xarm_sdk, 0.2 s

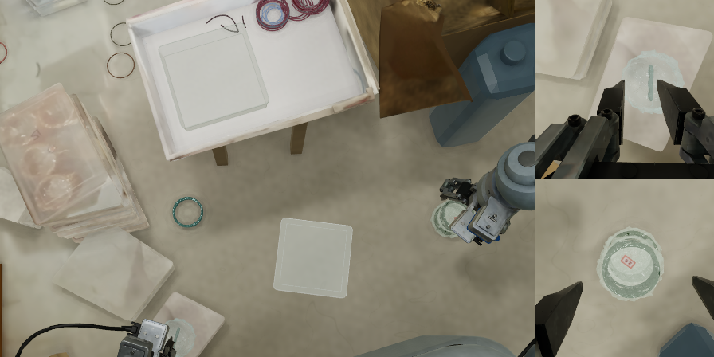R 244 -367 116, 2 4 -100, 80 60 4, 88. L 182 226 139, 32 -19 -93, -53 -85 -1, 27. Camera 139 45 1330, 22 -6 -97, -29 -96 0
right.set_servo_cartesian([243.9, -367.0, 115.9, 177.8, -1.0, 127.2])
right.set_gripper_position(741)
left.set_servo_cartesian([181.8, 225.6, 139.1, -179.3, -22.0, -32.2])
left.set_gripper_position(223)

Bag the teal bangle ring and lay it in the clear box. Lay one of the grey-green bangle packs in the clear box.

right.set_servo_cartesian([243.2, -367.1, 108.2, 178.9, -0.5, 128.7])
right.set_gripper_position(738)
left.set_servo_cartesian([177.4, 223.5, 132.4, -179.7, -21.0, -32.1])
left.set_gripper_position(218)
